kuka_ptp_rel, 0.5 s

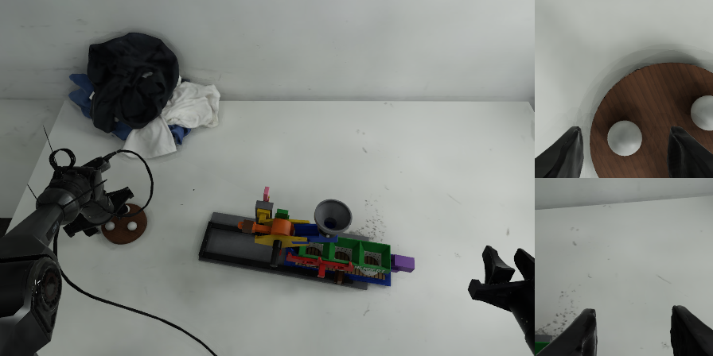R joints -8 31 -29 2 26 -3, 234 -324 262, 90 -12 -42, -12 -99 2, 36. L joints 8 113 -76 8 44 -41, 414 377 46, 20 18 -96, 67 -74 0, 44. Camera 18 25 774, 57 0 -82, 0 -100 0

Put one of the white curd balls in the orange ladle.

R: GRIP(37.4)
L: PTP_REL {A1 0.17, A2 0.86, A3 0.27, A4 0.12, A5 -1.14, A6 -0.04}
L: GRIP(45.1)
